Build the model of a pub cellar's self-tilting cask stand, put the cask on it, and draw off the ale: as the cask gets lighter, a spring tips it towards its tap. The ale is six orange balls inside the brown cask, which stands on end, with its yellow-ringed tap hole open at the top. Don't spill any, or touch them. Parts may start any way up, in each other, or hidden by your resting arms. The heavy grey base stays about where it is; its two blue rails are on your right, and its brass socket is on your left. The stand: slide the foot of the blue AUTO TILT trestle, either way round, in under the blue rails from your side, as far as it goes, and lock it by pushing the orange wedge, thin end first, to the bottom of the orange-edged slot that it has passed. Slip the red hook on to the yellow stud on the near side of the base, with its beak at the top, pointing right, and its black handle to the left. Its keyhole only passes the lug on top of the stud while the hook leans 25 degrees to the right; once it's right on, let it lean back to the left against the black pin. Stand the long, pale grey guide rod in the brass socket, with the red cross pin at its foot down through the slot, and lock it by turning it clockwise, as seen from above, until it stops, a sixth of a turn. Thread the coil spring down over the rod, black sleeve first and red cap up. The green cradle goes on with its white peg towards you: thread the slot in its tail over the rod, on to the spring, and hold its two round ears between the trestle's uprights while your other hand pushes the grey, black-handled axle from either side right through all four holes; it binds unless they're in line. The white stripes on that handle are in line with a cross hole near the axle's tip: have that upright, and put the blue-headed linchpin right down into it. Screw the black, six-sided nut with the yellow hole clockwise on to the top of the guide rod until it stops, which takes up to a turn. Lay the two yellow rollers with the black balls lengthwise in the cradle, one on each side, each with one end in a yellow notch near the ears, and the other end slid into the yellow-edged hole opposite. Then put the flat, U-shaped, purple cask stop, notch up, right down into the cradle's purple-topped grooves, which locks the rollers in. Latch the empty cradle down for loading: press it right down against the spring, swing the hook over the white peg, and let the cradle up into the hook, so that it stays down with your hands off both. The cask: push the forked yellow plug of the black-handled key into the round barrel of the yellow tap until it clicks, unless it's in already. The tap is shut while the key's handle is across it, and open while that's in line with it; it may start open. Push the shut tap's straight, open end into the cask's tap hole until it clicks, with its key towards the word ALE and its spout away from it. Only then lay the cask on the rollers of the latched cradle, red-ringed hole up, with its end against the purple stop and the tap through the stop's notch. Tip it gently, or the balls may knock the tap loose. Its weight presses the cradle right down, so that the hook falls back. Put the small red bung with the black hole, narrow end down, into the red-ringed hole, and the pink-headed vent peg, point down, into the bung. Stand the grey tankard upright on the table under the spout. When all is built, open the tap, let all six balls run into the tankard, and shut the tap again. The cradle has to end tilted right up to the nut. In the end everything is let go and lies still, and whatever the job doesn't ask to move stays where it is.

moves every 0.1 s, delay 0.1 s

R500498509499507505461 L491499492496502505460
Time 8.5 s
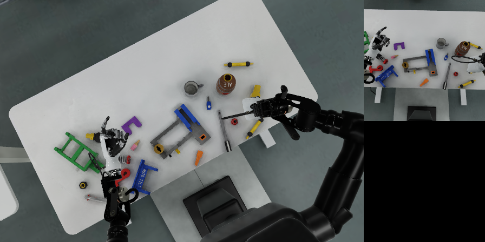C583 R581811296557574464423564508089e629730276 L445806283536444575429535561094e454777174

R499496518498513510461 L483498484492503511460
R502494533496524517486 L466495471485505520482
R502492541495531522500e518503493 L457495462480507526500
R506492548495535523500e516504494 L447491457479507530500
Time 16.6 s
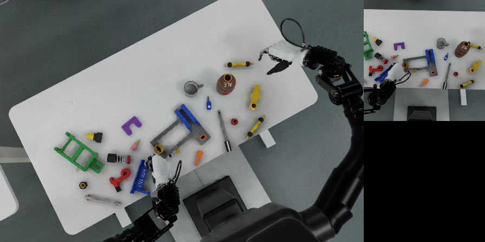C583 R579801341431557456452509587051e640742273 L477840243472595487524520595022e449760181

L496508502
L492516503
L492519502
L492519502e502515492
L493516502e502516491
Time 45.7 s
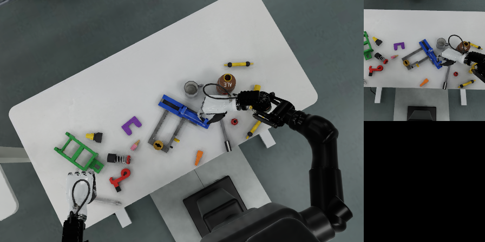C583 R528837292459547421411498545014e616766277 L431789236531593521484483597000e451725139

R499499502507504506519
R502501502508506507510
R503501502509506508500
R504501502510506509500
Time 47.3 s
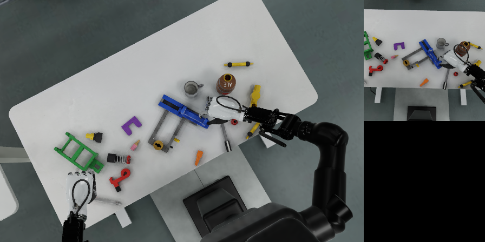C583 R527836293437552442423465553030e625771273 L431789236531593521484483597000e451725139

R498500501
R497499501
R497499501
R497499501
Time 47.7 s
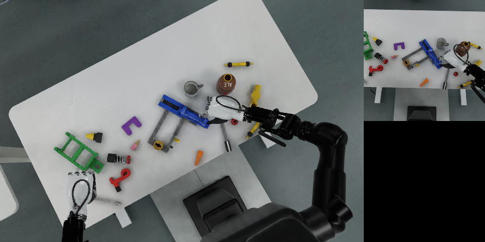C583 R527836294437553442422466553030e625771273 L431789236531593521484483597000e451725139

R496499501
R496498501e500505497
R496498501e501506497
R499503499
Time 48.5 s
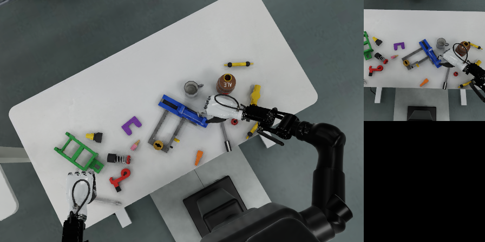C583 R525836295437553442422466553030e624773272 L431789236531593521484483597000e451725139

R496498501
R496498502
R496498502
R496498502
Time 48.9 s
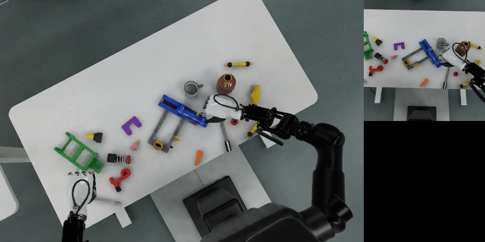C583 R525836295437553442422466553030e624773272 L431789236531593521484483597000e451725139

R496498501
R495498501
R495498502
R496498502
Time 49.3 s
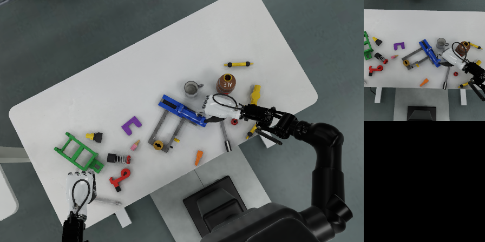C583 R524836295437553442422466553030e623774272 L431789236531593521484483597000e451725139

R496498501
R496498501
R495498501
R495498502
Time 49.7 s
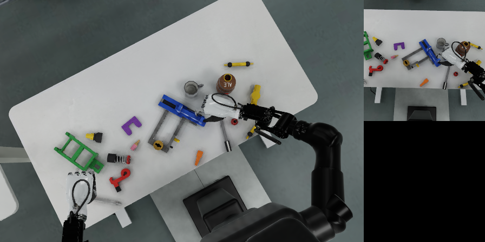C583 R523836296437553442422466553030e622774273 L431789236531593521484483597000e451725139

R496498502
R496498501
R496498501
R495498502
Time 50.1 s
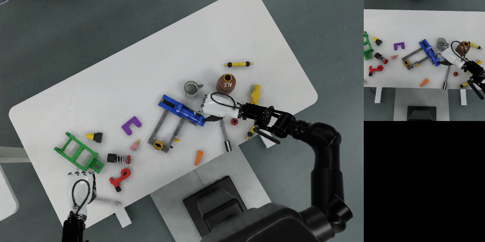C583 R522836296437553442422466553030e621774273 L431789236531593521484483597000e451725139

R496498502
R496498501
R496498501
R496498501
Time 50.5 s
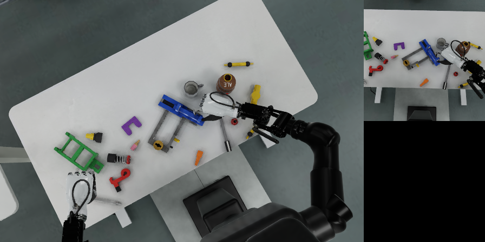C583 R521836297437553442422466553030e620774273 L431789236531593521484483597000e451725139

R496498501
R496498501
R495498501
R495498501
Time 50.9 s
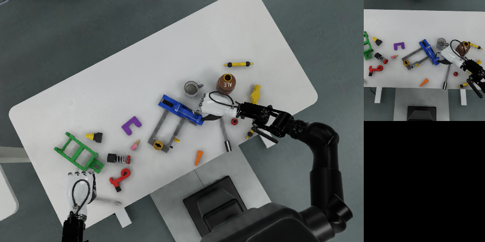C583 R520836297437553442422466553030e619774273 L431789236531593521484483597000e451725139

R496498501
R496498501
R496498502
R496498502
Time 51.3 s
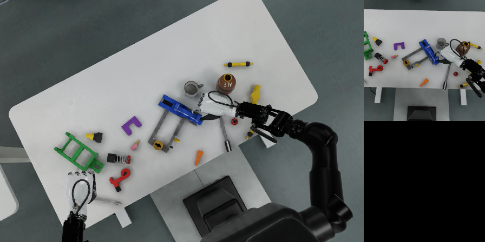C583 R520836298437553442422466553030e619775273 L431789236531593521484483597000e451725139

R496498501
R495498501
R495498501
R496498501
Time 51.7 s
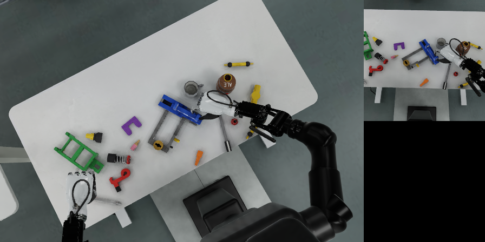C583 R519836298437553442422466553030e618775273 L431789236531593521484483597000e451725139

R496498501
R496498501
R496498501
R496498501
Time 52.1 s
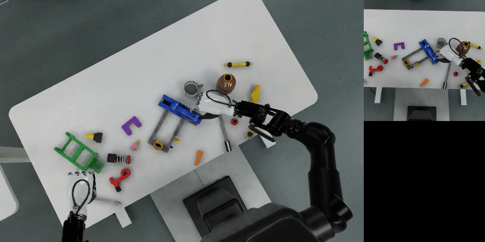C583 R518836298437553442422466553030e617775273 L431789236531593521484483597000e451725139

R495498502
R495498502
R495498501
R496498501
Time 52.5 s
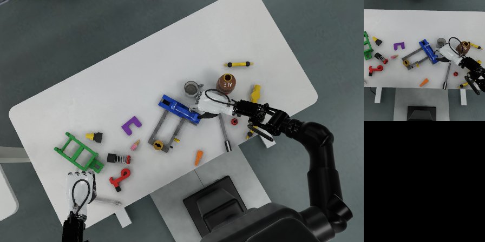C583 R517836299437553442422466553030e616775273 L431789236531593521484483597000e451725139

R496498501
R496498501
R496498501
R496498501
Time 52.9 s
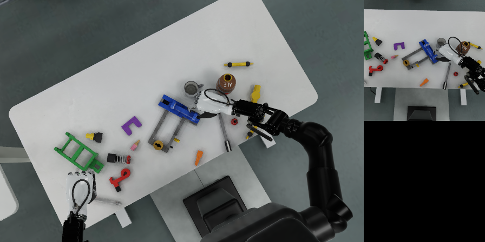C583 R516836299437553442422466553030e615775273 L431789236531593521484483597000e451725139

R495498501
R495498501
R495498501
R496498501
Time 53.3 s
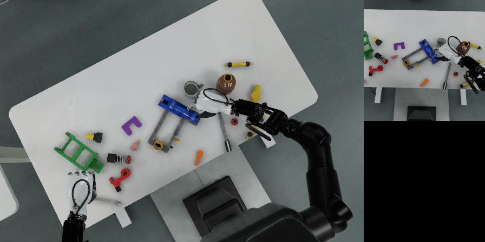C583 R515836300437553442422466553030e614776273 L431789236531593521484483597000e451725139

R496498501
R496498501
R496498501
R496498501
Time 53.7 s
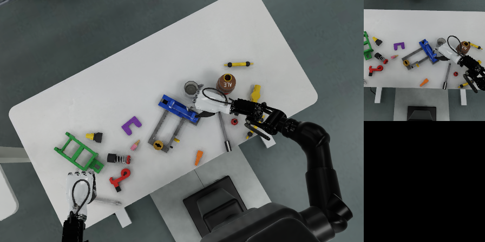C583 R515836300437553442422466553030e613776273 L431789236531593521484483597000e451725139

R495498501
R495498501
R496498501
R496498501
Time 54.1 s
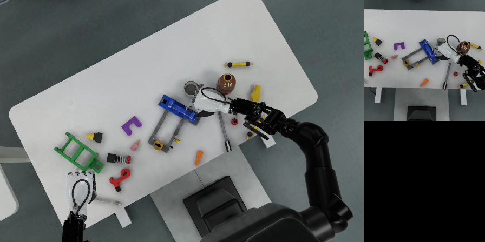C583 R514836301437553442422466553030e612776273 L431789236531593521484483597000e451725139

R495498501
R496497501
R496497501
R496498501
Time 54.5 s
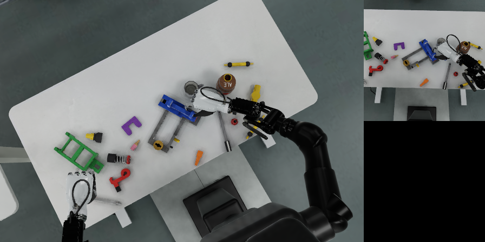C583 R513836301437553442422466553030e611776273 L431789236531593521484483597000e451725139

R495498501
R495498501
R496498501
R496498501
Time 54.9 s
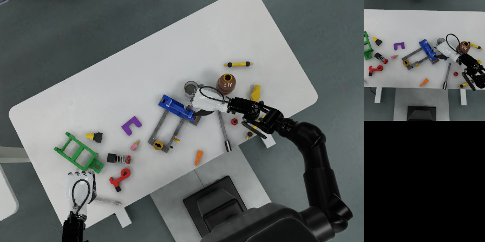C583 R512836302437553442422466553030e610776273 L431789236531593521484483597000e451725139

R496498501
R495498501
R495498501
R495497501
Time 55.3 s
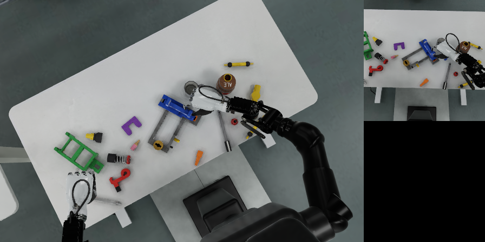C583 R511837302437553442422466553030e609776272 L431789236531593521484483597000e451725139

R497497500
R497498501
R496498501
R496498501
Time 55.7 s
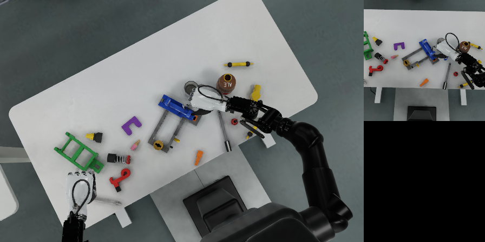C583 R511836302437553442422466553030e608777272 L431789236531593521484483597000e451725139

R496498501
R496498501
R495498501
R500500500
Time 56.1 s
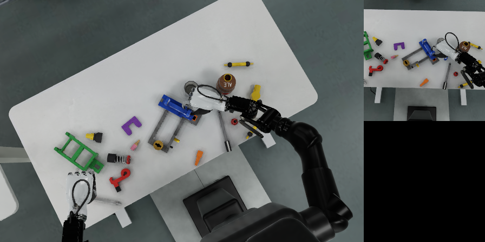C583 R510837303438553442422466553030e607777272 L431789236531593521484483597000e451725139

R500500500
hold
hold
hold
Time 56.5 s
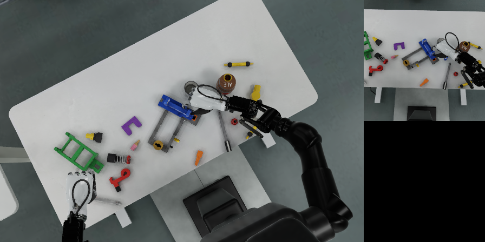C583 R510837303437553442422466553030e607777272 L431789236531593521484483597000e451725139

hold
R505492501
R511485503
R513482508
R511481510
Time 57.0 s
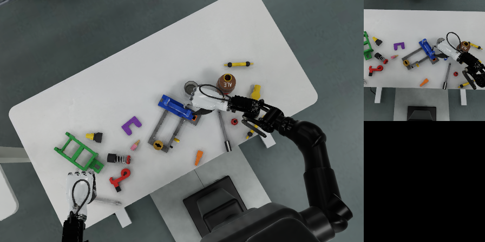C583 R512833303438552442422466553030e610775273 L431789236531593521484483597000e451725139

R506488507
R503495504
hold
hold
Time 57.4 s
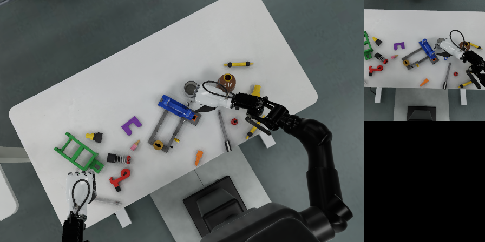C583 R514830304437552442422465553030e614772275 L431789236531593521484483597000e451725139

hold
R501489495502499496500
R502478489504498494500
R506469471511495487500
R512470455516493479500
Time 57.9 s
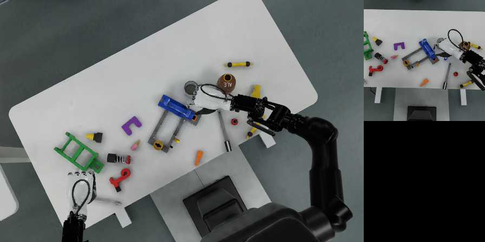C583 R515825300443560443419470550030e616766277 L431789236531593521484483597000e451725139

R511479444519490477500
R511496441521490475500
R507514446516491479500
R501523453512491485500
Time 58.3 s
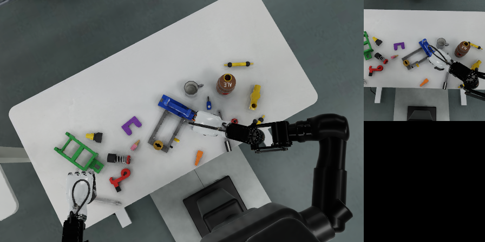C583 R522823278476588459407491536030e616753280 L431789236531593521484483597000e451725139

R500525469507494490500
R497519479503495495500
R499511492502498498500
R500504496e500508499
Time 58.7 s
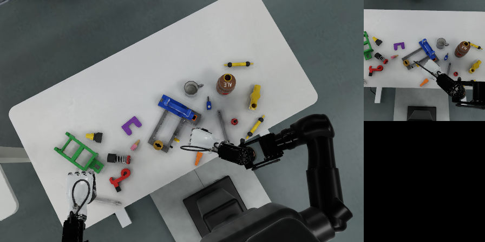C583 R522831268491594467404500528030e607756280 L431789236531593521484483597000e451725139

Re502506499
R502503498
R501502499
hold
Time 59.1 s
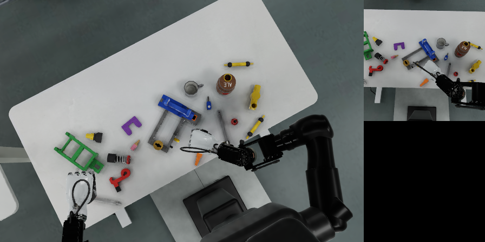C583 R522832267491594468404500528030e607758279 L431789236531593521484483597000e451725139

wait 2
R499508490
R499517481
R499526470499500500500
R498529466
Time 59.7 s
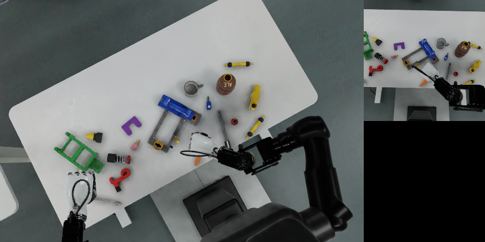C583 R522836263490594469404500529030e605762278 L431789236531593521484483597000e451725139

R498528473e496536486
R500528482
R500523491
R500518493
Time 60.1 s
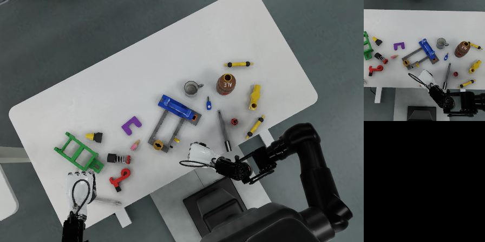C583 R522847255490594468404500528031e603773274 L431789236531593521484483597000e451725139

R500509496499500500467e504514493
R500503498499500500467e505510495
R503504498499501499492
R502503500500501499492
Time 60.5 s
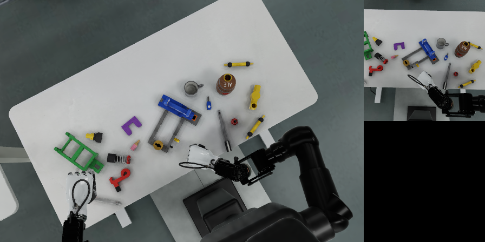C583 R521850254489594467404499528013e604777272 L431789236531593521484483597000e451725139

R502503500500501499492
R503503500
R503503500
R503503500
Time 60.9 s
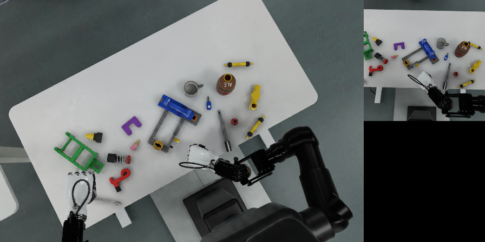C583 R521850254489594467404499529013e604777272 L431789236531593521484483597000e451725139

R503503500
R503503500
R503503500
R503503500
R503503500
R503488500
R503474500
R499468502
R502475501
R503489499
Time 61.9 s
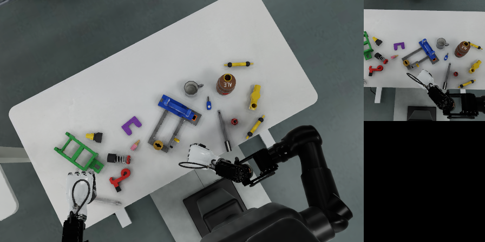C583 R521840254489594467404499529013e606777272 L431789236531593521484483597000e451725139

R502499499
hold
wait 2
R498493506494504504492 L500500500500500500540
R495487511488509508492 L500500500500500500540
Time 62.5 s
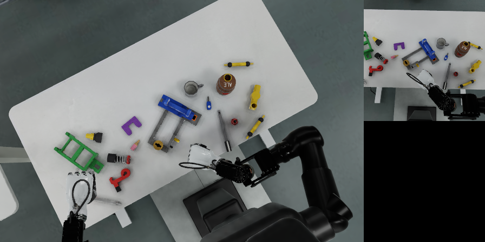C583 R521837254488593465405499530013e609778272 L431789236531593521484483597007e451725139

R494479521481516514492 L500500500500500500523
R491472526474520519492e536511489 L500500500500500500505
R493472531472522520492e535515485
R495477526470523520492
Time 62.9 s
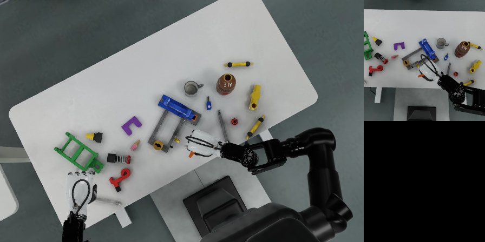C583 R515825262457572445416489553013e618780270 L431789236531593521484483597033e451725139

R492474527471523520492
R491474527471522521492
R489473526471522521492 L509501507500497492500
R488472524470522521492 L517501514499494483500
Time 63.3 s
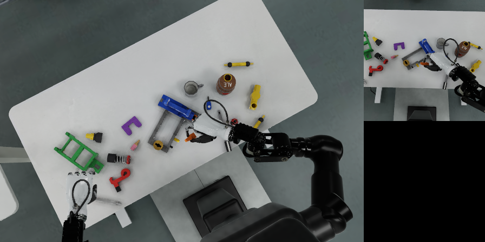C583 R511811275421526445442496581013e625786263 L432789236533592522483483597033e451724140

R486471522470522522492 L529503525497491472500
R486471522470522522492 L539505534496489464500
R485470522469522522492 L544507536495489461500
R484469521470521523492e473515487 L545508536495488460500
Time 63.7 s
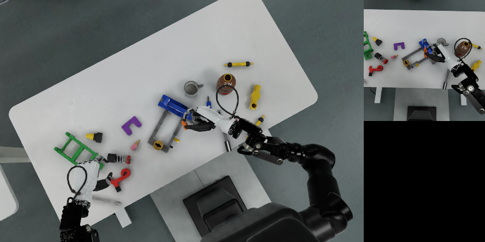C583 R506797287406478475470521593013e621795255 L445789248567568528463498593033e449721153

R483470518473519522492e471510491 L545508536495488460500
R485470520476518519492 L545508536495488460500
R487476513482513515492 L545509536495487460500
R489483505488508511492 L546509536495487460500
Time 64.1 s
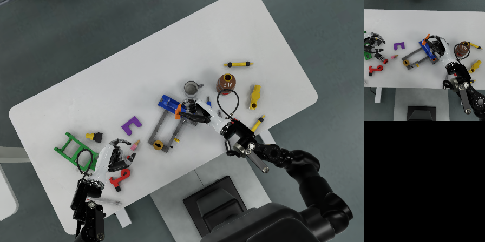C583 R501786296415450515486549586013e610799250 L463790264588520542453529584033e448726169

R494491502494503505492e492497505 L547509536496488459500
R496496498e501494510 L548509535496488459500
R501497503 L544506532496490466500
L541502530497493473500
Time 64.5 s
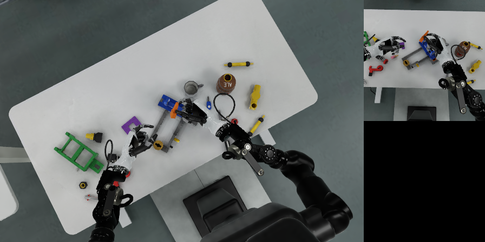C583 R499783297419446523487556582013e606799250 L481792280575472559464558573033e449737183

L531496524499497486500
L522494516500500497500
L510495509
Re502497505 L505498503
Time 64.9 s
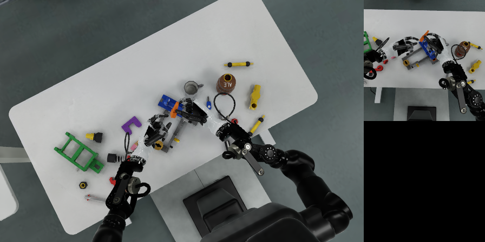C583 R499783297419446523487555582013e606799251 L492790289566460563472565571033e452742190

Re502497504
R501499502
hold
hold
